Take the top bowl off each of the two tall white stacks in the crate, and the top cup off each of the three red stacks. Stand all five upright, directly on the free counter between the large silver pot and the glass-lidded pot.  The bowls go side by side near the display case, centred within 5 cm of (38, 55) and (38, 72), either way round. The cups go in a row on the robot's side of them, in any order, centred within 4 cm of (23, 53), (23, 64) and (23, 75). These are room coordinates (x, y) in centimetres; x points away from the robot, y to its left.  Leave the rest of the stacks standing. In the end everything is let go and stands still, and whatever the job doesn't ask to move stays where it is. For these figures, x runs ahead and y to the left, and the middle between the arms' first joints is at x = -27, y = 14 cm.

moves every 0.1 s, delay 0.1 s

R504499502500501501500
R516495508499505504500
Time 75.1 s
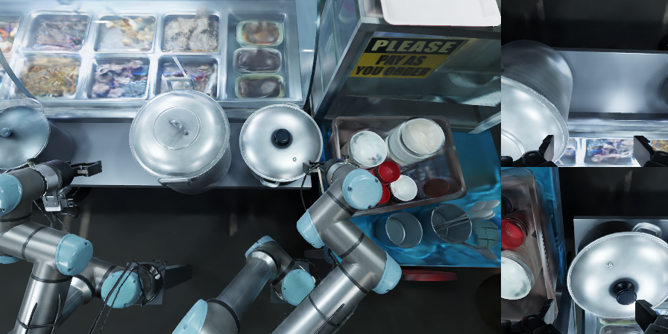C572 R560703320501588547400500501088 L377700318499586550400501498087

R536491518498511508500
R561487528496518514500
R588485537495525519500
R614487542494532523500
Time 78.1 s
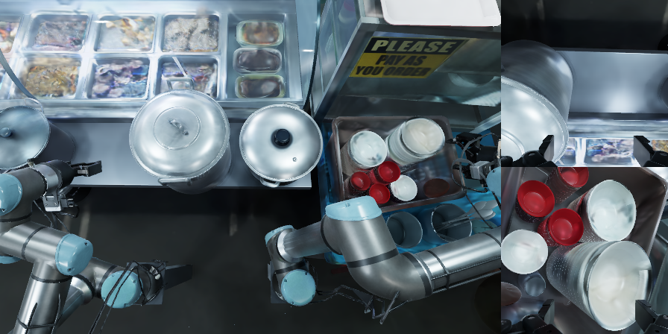C572 R669716334479587545464451579088 L377700318499586550400501498087

R497516506500500500460
R496520507
R495521508500501500460
R495522508500501500465
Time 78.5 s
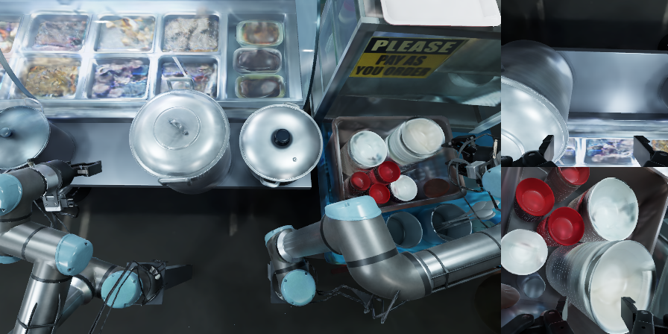C572 R669720335479587545464451579055 L377700318499586550400501498087

R496518507500501499478
R495517507500501499479
R495517508500500499489
R496515507
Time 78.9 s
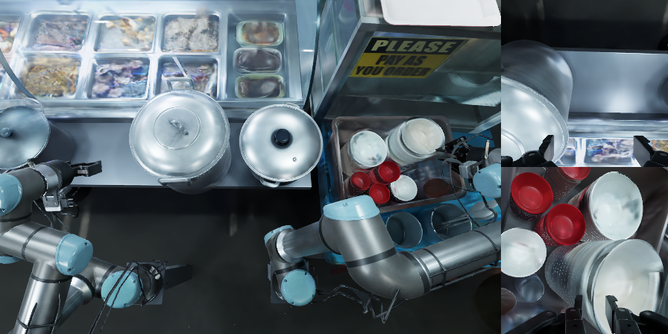C572 R668725337479587545464451579027 L377700318499586550400501498087

R496513507
R496512506
R497510505
R497509505
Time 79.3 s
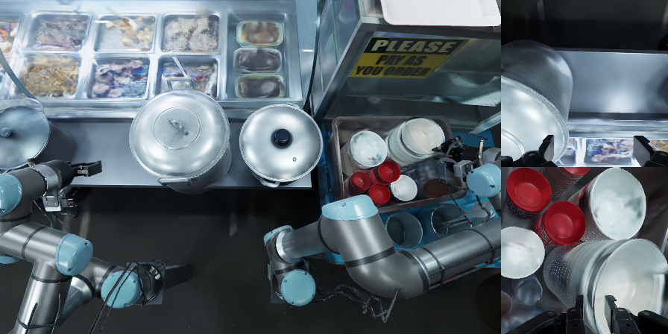C572 R667728339480587545464451579027 L377700318499586550400501498087

R498506503500500500474
R499504502500500500474
R499502501500500500474
hold
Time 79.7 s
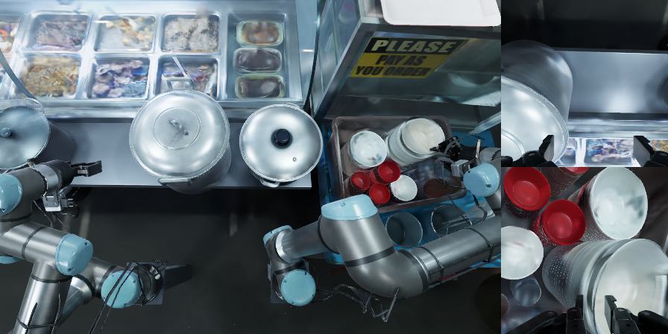C572 R666729340480587545464451579015 L377700318499586550400501498087

R500500501500500500486
R500499500
R500493500
R500487500
R500488500
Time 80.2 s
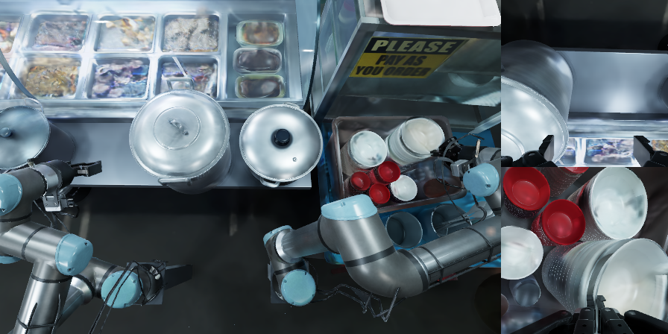C572 R666729340480587545464451579005 L377700318499586550400501498087

R500484499
R500482498
R500478496
R500480496
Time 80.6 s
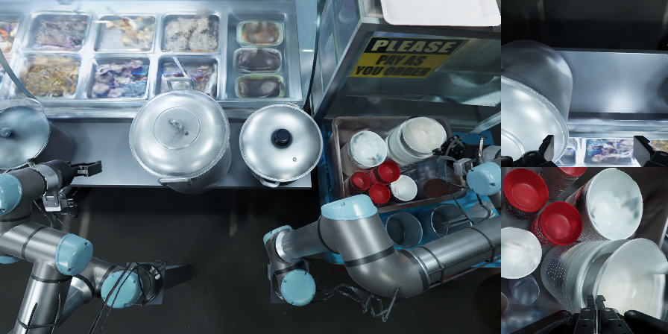C572 R666726340479587545464451579004 L377700318499586550400501498087

R500478495
R500477495
R500475495
R500476495
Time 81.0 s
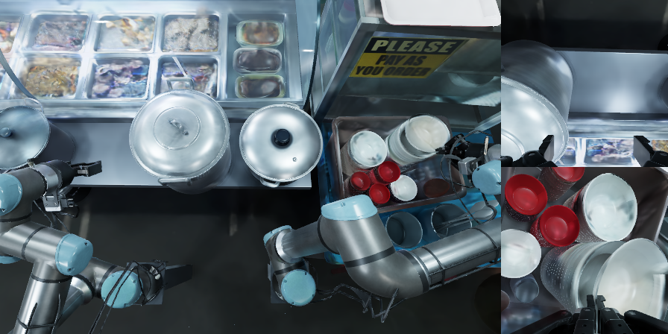C572 R666722339479587545464451579004 L377700318499586550400501498087

R500481496
R500486497
R500491498
R500494498
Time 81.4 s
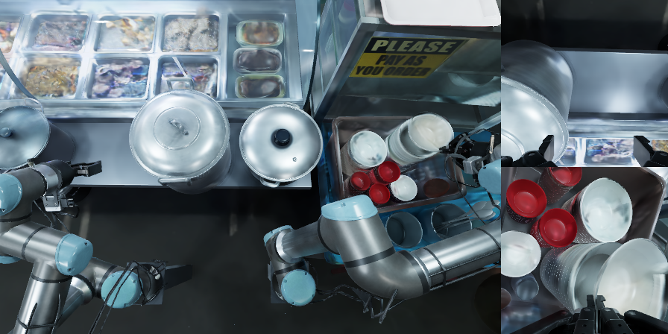C572 R666717338479587545464451579004 L377700318499586550400501498087

R500496498
R500496499
R500497499
R500498499
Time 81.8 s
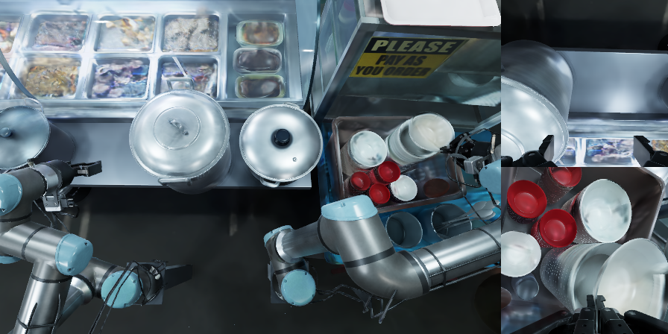C572 R666717338479587545464451579004 L377700318499586550400501498087

hold
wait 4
L510501501499501498500
L537502502497503491500
L576503500493505483500
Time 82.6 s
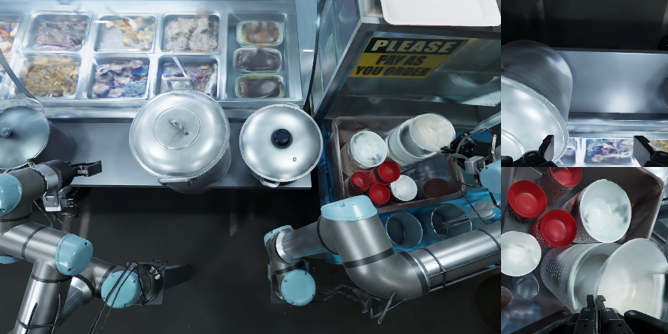C572 R666716338480587545464451579004 L378701318500587550400502498087

L619502493488508474500
L605501492489507477500
L629500478483508473500
L644497460476509471500
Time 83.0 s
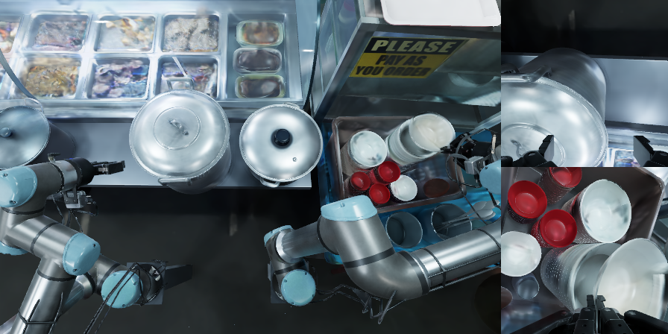C572 R666716338480587545464451579004 L399701317517588544402518502087

L618497463479508477500
L627494446474509477500
L622491434471509480500
L594492445477507485500
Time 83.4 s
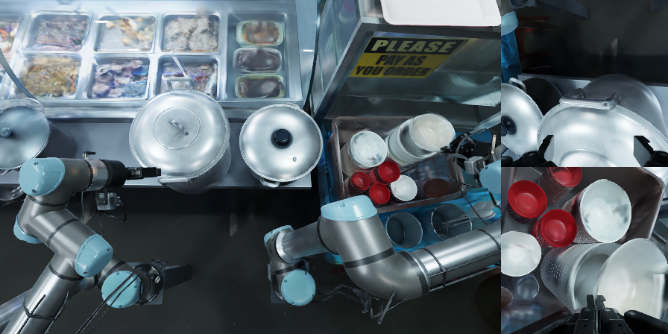C572 R666716338480587545464451579004 L430701309539589526408539504087

L585491442477507487500
L563492452481505491500
L543494465487504494500
L527495477491502497500
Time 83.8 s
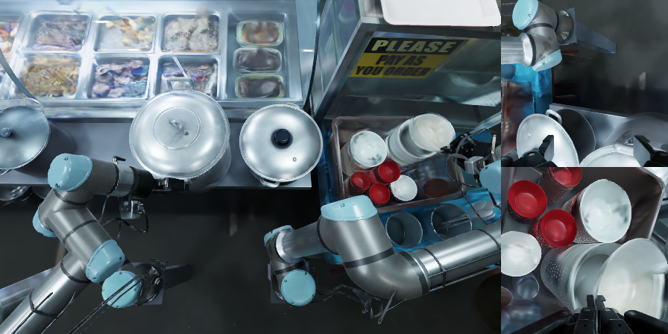C572 R666716338480587545464451579004 L451699296550586506413550500087

L514497487495501498500
L507498493
L504499497
L502499498
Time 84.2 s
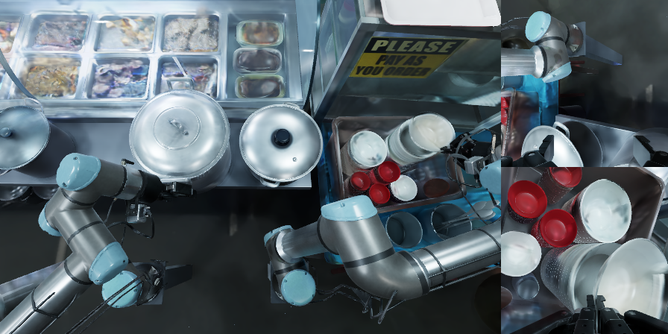C572 R666716338480587545464451579004 L456698291552586501414552498087

hold
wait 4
R490497504500498500496
R461490515500494500496
R417480529500486500496
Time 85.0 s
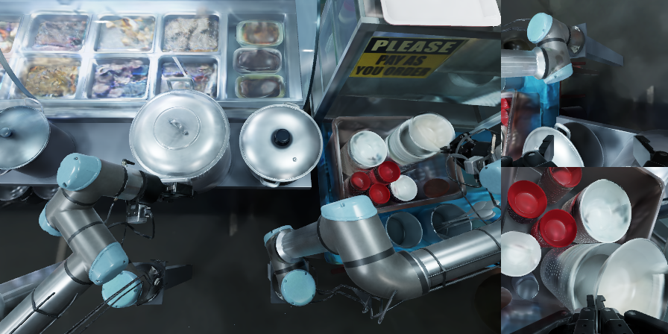C572 R665716338479587545464451579004 L457698291552585500415552498087

R362469539500478500496
R377473533500480500496
R336468530500473500496
R373477518500480500496
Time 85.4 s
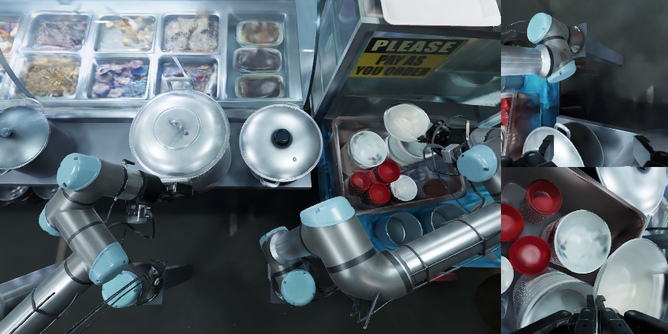C572 R637710347472587541452451572004 L457698291552585501415552498087

R331474509500472500496
R368481503500479500496
R400486499500484500496
R363484486500477500496
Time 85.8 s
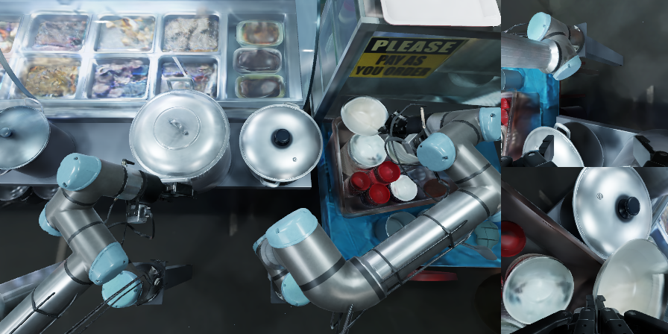C572 R602704350465587535438451561004 L456698291552585501415552498087

R392489486500482500496
R340487465500472499497
R372491468500477499496
R403494473500482499497
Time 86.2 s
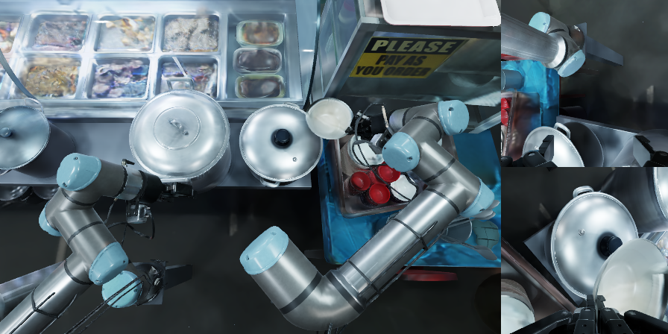C572 R572701345459587528428451549004 L456698291552585501415552498087

R375495451500476500496
R404497459499481500496
R366500429499473500496
R396501440500478500497
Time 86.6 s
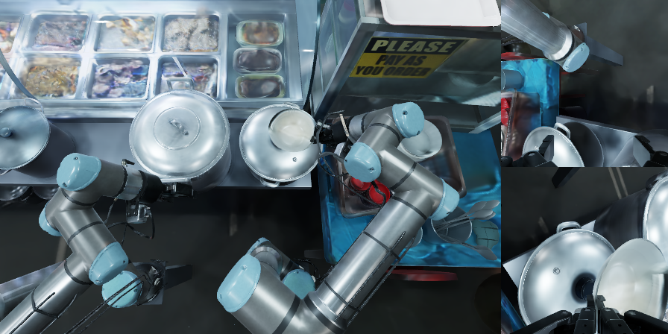C572 R549700337456587521422451538004 L456698291552585501415552498087

R376506415500473500496
R408506432500479500497
R399510413500475500497
R403513403500474500496
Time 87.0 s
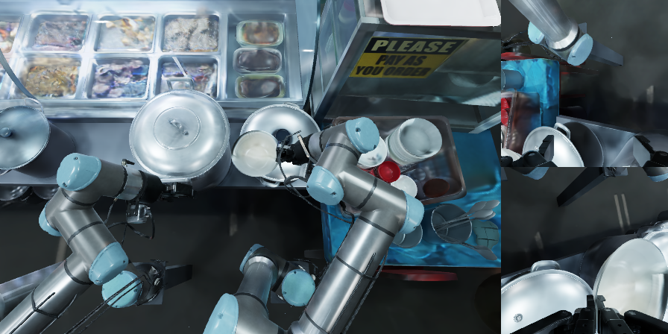C572 R521700320452587512416451522004 L456698291552585501415552498087

R425512421500479500497
R435513422500480500497
R453511439500484500497
R469508457500489500497
